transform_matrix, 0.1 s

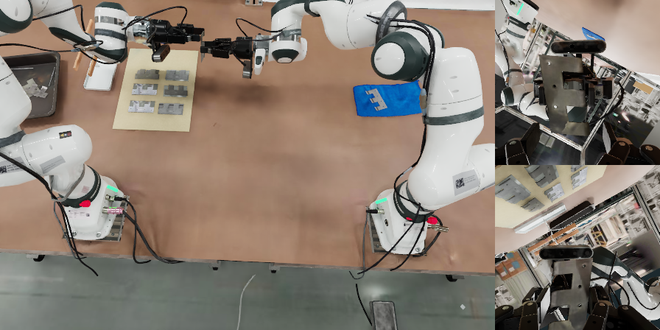R 503 175 213, -1 100 -1, -88 -1 48, 51. L 527 182 246, -5 -100 1, 88 -5 -48, 76. Camera -285 1 1067, 37 0 -93, 4 -100 2
right matrix: -0.484 -0.875 -0.013 0.503 -0.013 -0.008 1.000 0.175 -0.875 0.484 -0.008 0.213; gripper: 0.051
left matrix: -0.476 0.878 -0.054 0.527 0.013 -0.054 -0.998 0.182 -0.879 -0.476 0.014 0.246; gripper: 0.076

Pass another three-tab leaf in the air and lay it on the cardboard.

right matrix: -0.484 -0.875 -0.015 0.503 -0.013 -0.009 1.000 0.175 -0.875 0.484 -0.007 0.213; gripper: 0.032
left matrix: -0.484 0.873 -0.054 0.521 -0.011 -0.068 -0.998 0.182 -0.875 -0.483 0.042 0.247
